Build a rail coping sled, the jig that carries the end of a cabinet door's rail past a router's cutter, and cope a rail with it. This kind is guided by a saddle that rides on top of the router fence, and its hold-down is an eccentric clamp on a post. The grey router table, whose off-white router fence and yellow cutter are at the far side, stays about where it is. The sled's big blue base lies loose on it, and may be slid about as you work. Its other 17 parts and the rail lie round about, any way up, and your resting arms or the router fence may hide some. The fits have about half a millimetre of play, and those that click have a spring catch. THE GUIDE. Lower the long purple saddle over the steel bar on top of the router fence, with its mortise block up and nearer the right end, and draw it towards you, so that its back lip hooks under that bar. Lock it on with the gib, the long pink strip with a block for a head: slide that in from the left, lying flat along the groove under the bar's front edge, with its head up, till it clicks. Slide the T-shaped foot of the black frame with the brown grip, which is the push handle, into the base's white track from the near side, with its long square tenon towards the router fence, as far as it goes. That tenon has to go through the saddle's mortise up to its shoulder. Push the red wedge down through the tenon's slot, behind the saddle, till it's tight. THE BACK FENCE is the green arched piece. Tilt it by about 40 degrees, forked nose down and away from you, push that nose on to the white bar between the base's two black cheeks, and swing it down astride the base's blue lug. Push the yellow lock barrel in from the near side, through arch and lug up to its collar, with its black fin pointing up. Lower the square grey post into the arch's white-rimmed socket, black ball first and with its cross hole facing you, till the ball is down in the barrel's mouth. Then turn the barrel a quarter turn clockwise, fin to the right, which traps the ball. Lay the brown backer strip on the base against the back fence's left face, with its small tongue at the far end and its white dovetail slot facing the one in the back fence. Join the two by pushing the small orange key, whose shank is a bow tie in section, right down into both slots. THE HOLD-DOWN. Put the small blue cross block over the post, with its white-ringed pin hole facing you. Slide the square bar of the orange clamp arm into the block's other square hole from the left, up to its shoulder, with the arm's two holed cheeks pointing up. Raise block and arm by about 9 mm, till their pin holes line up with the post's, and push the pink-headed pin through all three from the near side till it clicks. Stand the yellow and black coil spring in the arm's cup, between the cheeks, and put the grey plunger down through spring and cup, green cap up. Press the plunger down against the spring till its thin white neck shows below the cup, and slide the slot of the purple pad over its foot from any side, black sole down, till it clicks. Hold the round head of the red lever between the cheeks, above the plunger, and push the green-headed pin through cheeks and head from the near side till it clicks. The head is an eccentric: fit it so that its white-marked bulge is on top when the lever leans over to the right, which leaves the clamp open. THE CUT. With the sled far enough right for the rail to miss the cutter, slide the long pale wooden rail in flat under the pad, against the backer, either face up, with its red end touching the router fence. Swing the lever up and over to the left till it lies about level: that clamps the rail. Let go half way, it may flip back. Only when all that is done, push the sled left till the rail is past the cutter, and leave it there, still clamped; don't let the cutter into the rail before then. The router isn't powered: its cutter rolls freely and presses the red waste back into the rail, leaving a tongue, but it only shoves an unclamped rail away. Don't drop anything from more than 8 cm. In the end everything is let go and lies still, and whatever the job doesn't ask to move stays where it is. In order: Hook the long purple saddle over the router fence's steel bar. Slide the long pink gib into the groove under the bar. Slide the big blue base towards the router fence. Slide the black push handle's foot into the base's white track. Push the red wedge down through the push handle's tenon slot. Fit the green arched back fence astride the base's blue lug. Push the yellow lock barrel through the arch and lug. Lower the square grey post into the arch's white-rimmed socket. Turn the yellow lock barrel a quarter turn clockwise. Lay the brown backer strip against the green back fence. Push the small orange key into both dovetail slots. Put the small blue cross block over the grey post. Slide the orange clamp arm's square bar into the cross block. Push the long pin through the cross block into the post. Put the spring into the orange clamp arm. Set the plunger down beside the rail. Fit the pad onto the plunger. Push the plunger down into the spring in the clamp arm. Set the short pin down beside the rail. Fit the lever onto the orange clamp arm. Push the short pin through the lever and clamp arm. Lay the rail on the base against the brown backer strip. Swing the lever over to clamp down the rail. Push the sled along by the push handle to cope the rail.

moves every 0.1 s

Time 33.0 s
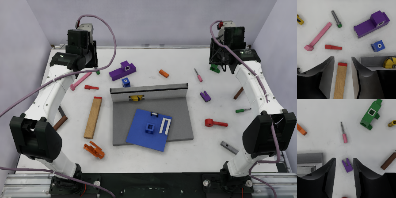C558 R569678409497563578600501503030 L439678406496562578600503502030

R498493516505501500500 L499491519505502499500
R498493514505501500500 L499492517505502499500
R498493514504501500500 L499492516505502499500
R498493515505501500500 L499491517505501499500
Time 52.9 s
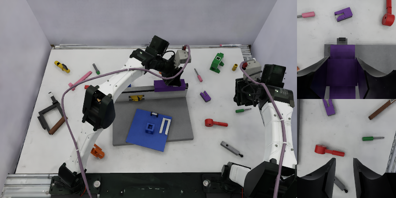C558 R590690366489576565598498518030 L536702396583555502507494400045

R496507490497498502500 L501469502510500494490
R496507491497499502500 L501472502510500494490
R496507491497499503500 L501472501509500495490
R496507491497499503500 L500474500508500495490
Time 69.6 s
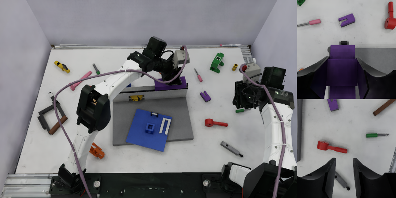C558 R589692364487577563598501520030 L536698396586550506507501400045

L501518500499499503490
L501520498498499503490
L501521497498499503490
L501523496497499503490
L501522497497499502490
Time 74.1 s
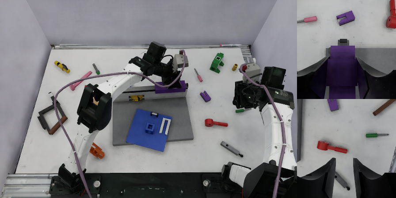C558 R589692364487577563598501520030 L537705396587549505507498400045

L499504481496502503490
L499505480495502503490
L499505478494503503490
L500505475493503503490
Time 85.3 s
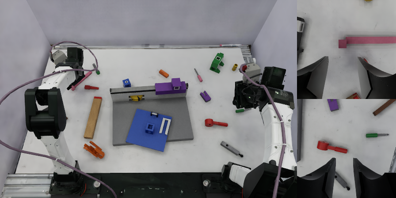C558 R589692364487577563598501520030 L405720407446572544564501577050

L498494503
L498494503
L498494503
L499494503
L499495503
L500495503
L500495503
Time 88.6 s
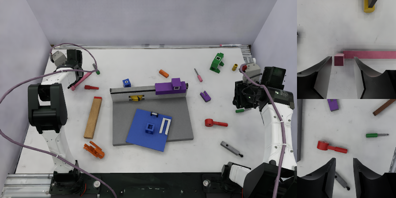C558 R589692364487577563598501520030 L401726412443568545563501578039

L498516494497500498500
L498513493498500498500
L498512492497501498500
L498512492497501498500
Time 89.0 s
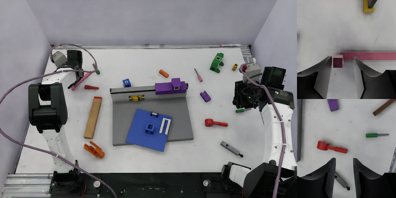C558 R589692364487577563598501520030 L400727413443568546563501577039

L498512491497500498500
L499512491497500497500
L499512491497500497500
L499512491497500497500
L499512491497500497500
L500512491497500497500
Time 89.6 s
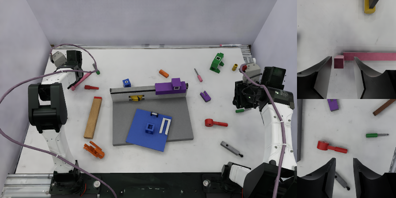C558 R589692364487577563598501520030 L400727412443569545563502578039

L500511492497500497500
L501507495
L502504497
L502504497
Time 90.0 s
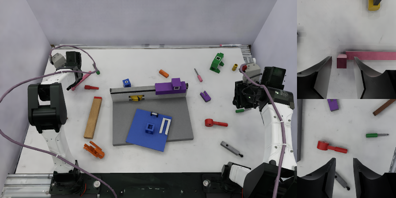C558 R589692364487577563598501520030 L400729411444570544563502578039

L502504497
L502504497
L502504497
L501504497
L501504497
L500504497
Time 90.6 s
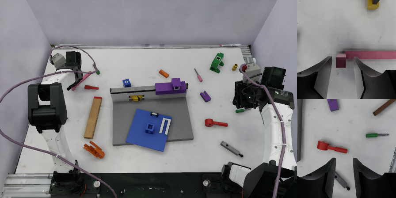C558 R589692364487577563598501520030 L400729411444570545564501577039

L500503497
L500503497
L500503497
L500503497
L500503497
L500503497
L500503497
L500502498
hold
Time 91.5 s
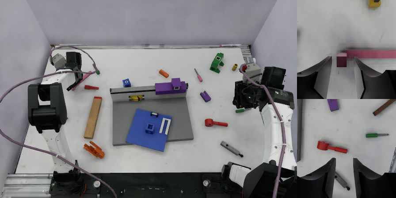C558 R589692364487577563598501520030 L400729411445571544563502577039

hold
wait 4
L500500500500500500462
L500500500500500500462
L500499501500500500475
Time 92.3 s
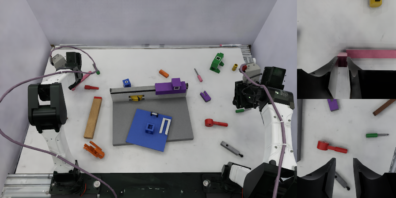C558 R589692364487577563598501520030 L400730410445571544563502577015

L500499501500500501486
L500499501500501501486
L500499501500501501486
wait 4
L500489500
L500479501
L501468497499500500490
L502456493498500499490
L508444482496501497490
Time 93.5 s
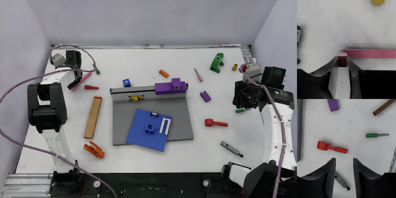C558 R589692364487577563598501520030 L400728408445574540563506577015

L514434473495502496490
L522425463493504495490
L519437472497503496490
L523440467495504496490
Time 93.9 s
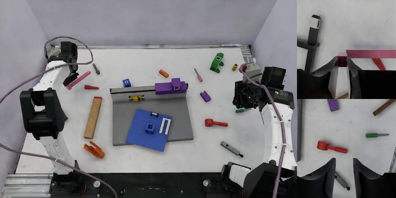C558 R589692364487577563598501520030 L403712401448578535565509575015

L529446461492505496490
L534442453490506496490
L539436449492509497490
L529447459496506498490
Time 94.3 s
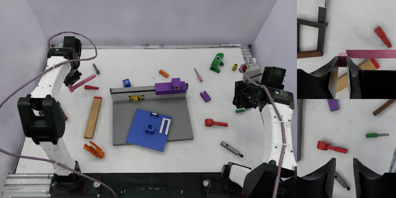C558 R589692364487577563598501520030 L410702392452582530570515570015

L530449456496507498490
L531460461497508498490
L537466462498510499490
L540468464500512499490
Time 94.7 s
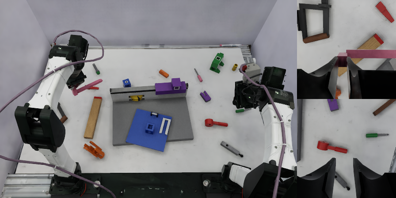C558 R589692364487577563598501520030 L421692381456584530578519560015

L529473473502508498490
L529482478503509498490
L532491481505510498490
L540497482506512498490
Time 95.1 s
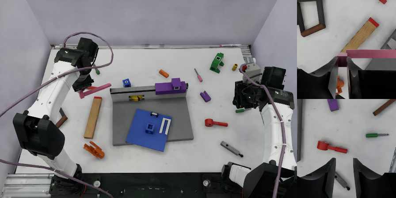C558 R589692364487577563598501520030 L431690375460585535584519550015

L548500487509514497490
L547500495512513496490
L541501501513511496490
L540503504514510495490
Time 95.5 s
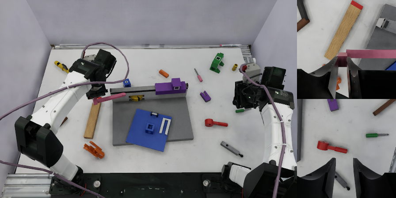C558 R589692364487577563598501520030 L445694371467584543592517536015

L541504507516510494490
L534500508515507495490
L535499510516507494490
L537498512517507494490
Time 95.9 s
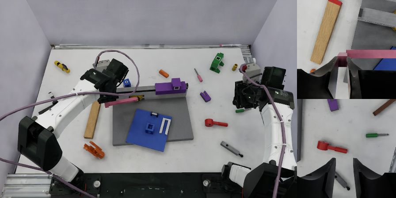C558 R589692364487577563598501520030 L456700371475582551596512526015

L538502512517507494490
L537501511517507494490
L527493512515504494490
L523492514515503494490
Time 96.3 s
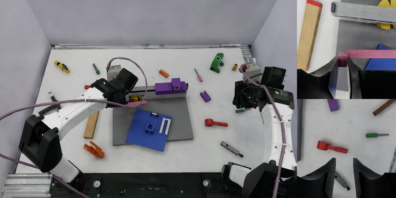C558 R589692364487577563598501520030 L465705371483579559598508518015

L520490514514502495490
L517491511512502496490
L514491512511501496490
L513491514510501497490
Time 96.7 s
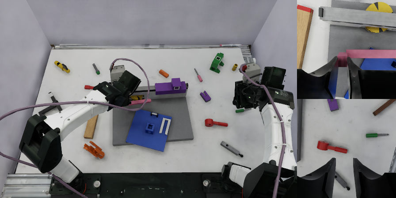C558 R589692364487577563598501520030 L469706373486575564599504517015

L510492513508501498490
L507492513507500499490
L505493513506500499490
L504492515505500499490
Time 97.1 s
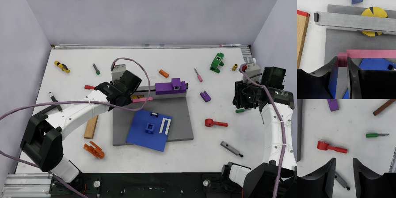C558 R589692364487577563598501520030 L470706375487574566599502516015

L504491514505500499490
L504490514505500499490
L503488516505500498490
L503486515506499498490
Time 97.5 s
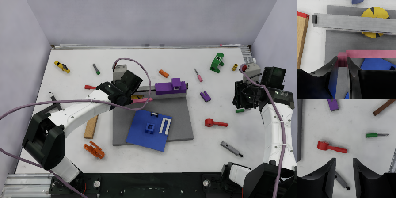C558 R589692364487577563598501520030 L470708376487574565599504515015

L504484514506499497490
L506484512506500497490
L507483511506500497490
L506484511506500497490
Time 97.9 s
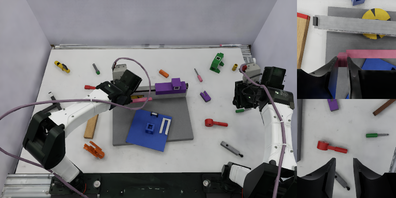C558 R589692364487577563598501520030 L470708377486574566599505515016

L506484511506500497490
L506484511506500497490
L506484511506499497490
L506484510506499497490
L506484510506499497490
L506484510506499497490
L506484510506499497490
L506484510506499497490
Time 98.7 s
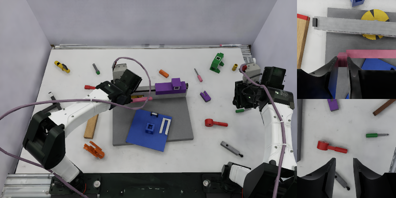C558 R589692364487577563598501520030 L470707378487574566599504515016

L505486510505499497490
L503490507504499498490
L501495503
L499498501
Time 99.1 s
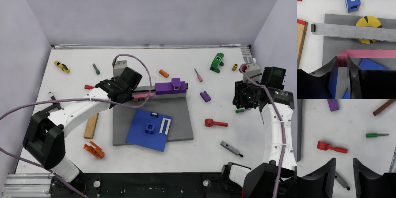C558 R589692364487577563598501520030 L472705380488572569599501515016

L499498501
L499498501
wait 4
L499500503
L499501506
L499502507501500499490
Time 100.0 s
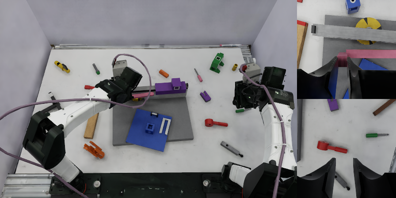C558 R589692364487577563598501520030 L471704380488571569599501516016

L498502508
L498502509
L499503508
L500503509
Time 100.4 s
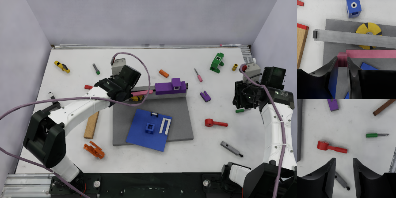C558 R589692364487577563598501520030 L471704382488570570599501517016

L501503507
L501503507
L500504506
L500504506
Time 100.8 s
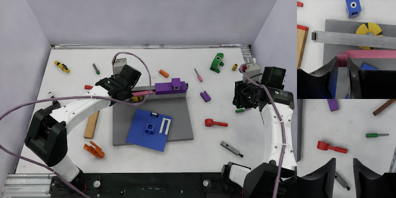C558 R589692364487577563598501520030 L471705383488571570599502516016

L500504505
L501504503
L502505502
L503506502
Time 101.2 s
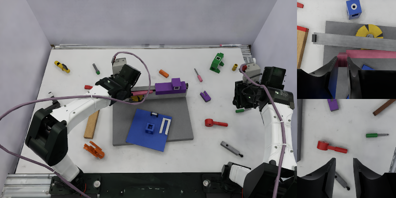C558 R589692364487577563598501520030 L471705384488571570599501516016

L503505504
L504503505499502498490
L506502506499503499490
L508501507499504499490
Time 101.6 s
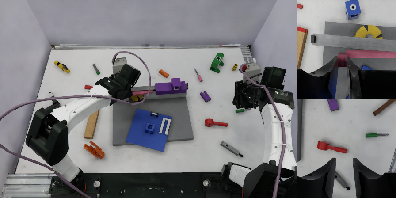C558 R589692364487577563598501520030 L471705384488571570599502515015

L510501507500504498490
L513501508500505498490
L514501508500505498490
L517501508500505498490
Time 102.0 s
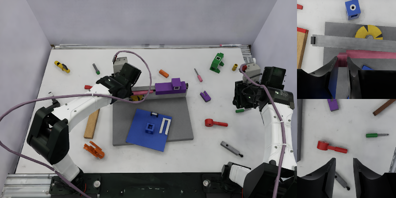C558 R589692364487577563598501520030 L471705385488571569599503515015

L519501508501506497490
L500500500500500500490
L500500500
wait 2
L501501502501503499490
L500502505502506499490
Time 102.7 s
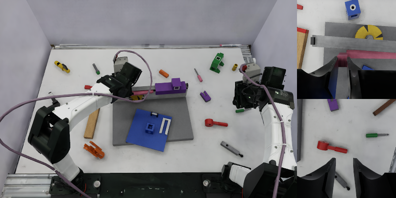C558 R589692364487577563598501520030 L471705385488572569599504514015

L499502506503508498490
L500502503503506498490
L500501498502502498490
L500500493
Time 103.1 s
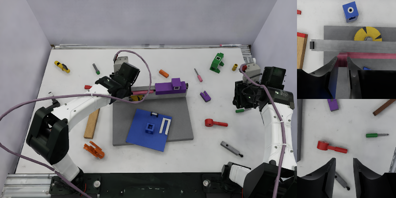C558 R589692364487577563598501520030 L471706386491570570599503510015

L500500493
L500500490500498499490
L500499487500497499490
L500499485500495499490
L498498484500495499490
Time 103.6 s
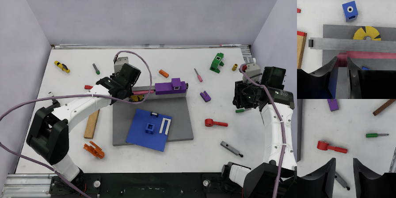C558 R589692364487577563598501520030 L472706386490570571599502512015

L496499486500496499490
L495499488
L494499489
L495499489
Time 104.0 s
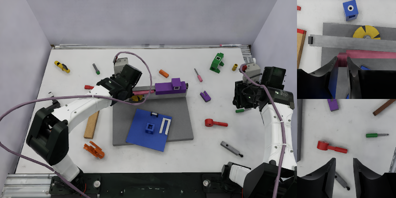C558 R589692364487577563598501520030 L472706385489570571599501514015

L495499490
L495499490
L495499490
L495499490
L495499490
L496499491
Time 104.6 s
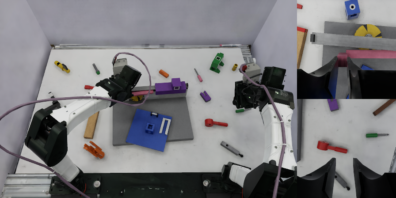C558 R589692364487577563598501520030 L471705383488570571599501515015

L498499494
L500500497
L500502498
L500504498
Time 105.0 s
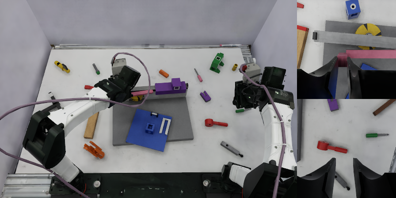C558 R589692364487577563598501520030 L471704383488569571599501516016

L500504498
L500504499
L500504499
L500504499
L500504499
L500504499
L500504499
L500504499
L500504499
L500504499
L500504499
L502503498498500500490
L503503496498500498490
L503503499
L503502503
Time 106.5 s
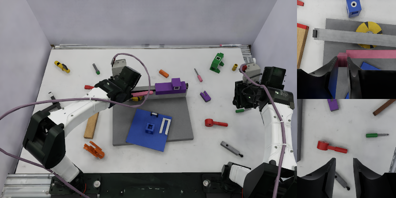C558 R589692364487577563598501520030 L471704382488570571599501516016

L503502505
L503502508
L504503508
L505504509
L505505508
L505506508
L505506509
L505507509
L505508509
L506509509
L506507510500502498490
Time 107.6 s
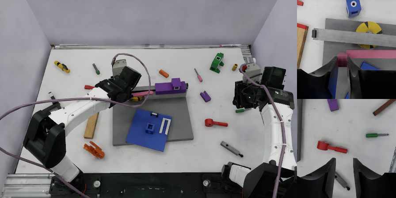C558 R589692364487577563598501520030 L471705382488570570599501516016

L507506512500503499490
L509504512500504499490
L510504513499505499490
L512503513499505499490
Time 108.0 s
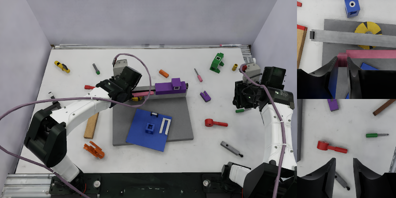C558 R589692364487577563598501520030 L472706383489570570599502515016

L515501514500505498490
L515499514501505497490
L516498513501505497490
L518498513501505497490
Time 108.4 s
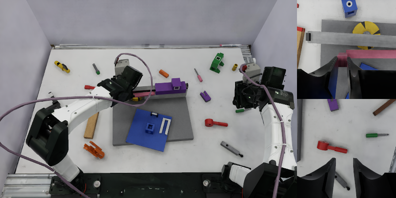C558 R589692364487577563598501520030 L473706383490571570599502512016

L519498513501505497490
L520498512501505497490
L520499511501505497490
L520498511501504497490
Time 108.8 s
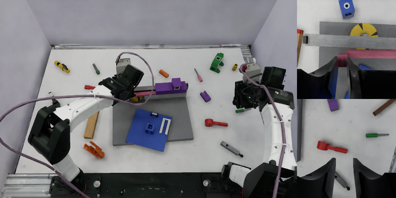C558 R589692364487577563598501520030 L474706385490571570599502511016

L522498511501504497490
L523498510501504497490
L521499510501503497490
L524499510501503496490
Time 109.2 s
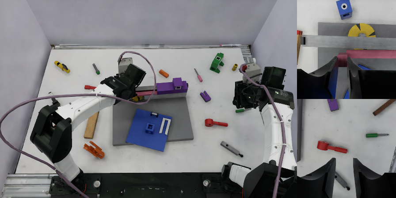C558 R589692364487577563598501520030 L475706385490571570599504511016

L527500510501504496490
L528500511501504495490
L528500511502504494490
L527499511502504493490
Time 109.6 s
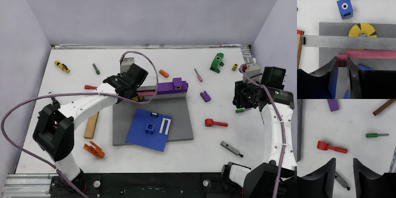C558 R589692364487577563598501520030 L476706385487571569599507511016

L527499510502504492490
L527499511502504492490
L527499510502504491490
L527499511502504491490
L527499510502504491490
L527499510502504491490
L527498511502504491490
L527498511502504492490
L526498511502504492490
L526498511502504492490
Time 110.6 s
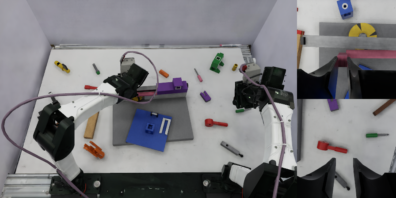C558 R589692364487577563598501520030 L476706385487571569599508511016

L527499510502504491490
L527499510502504491490
L527499510502504491490
L527499510502504491490
L527499510502504491490
L526498511503503492490
L525498511503503491490
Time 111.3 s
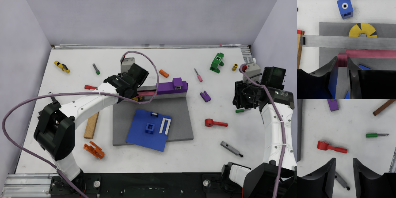C558 R589692364487577563598501520030 L476706385487571569599508510015

L525498510503503491490
L525498510503503491490
L525497510503503491490
L522497510503503491490
L519497510503503491490
L519497510503503491490
L516498509503504491490
L513498509503504491490
L512498509503504491490
L509498508503503491490
